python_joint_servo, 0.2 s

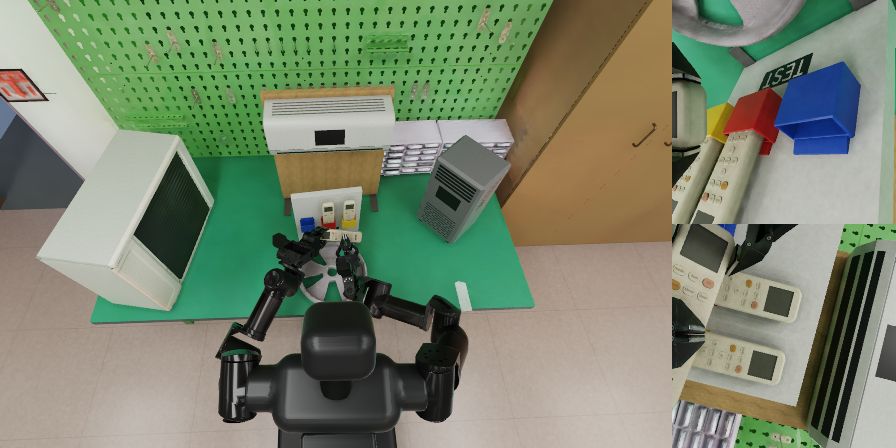R joints -40 -29 83 -88 -32 -9 -63, 558 -37 210, 99 10 12, 7 -97 24, 0. L joints -17 17 -26 -99 126 -3 47, 581 45 199, 70 -52 -49, 53 -8 84, 46. Camera -94 -1 1394, 52 0 -86, 0 -100 0
right.servo_j([-0.694, -0.498, 1.454, -1.543, -0.556, -0.164, -1.100])
right.gripper.move(0.000)
left.servo_j([-0.301, 0.301, -0.454, -1.730, 2.202, -0.048, 0.824])
left.gripper.move(0.046)

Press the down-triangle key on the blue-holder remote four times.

right.servo_j([-0.692, -0.514, 1.456, -1.576, -0.555, -0.162, -1.098])
left.gripper.move(0.000)
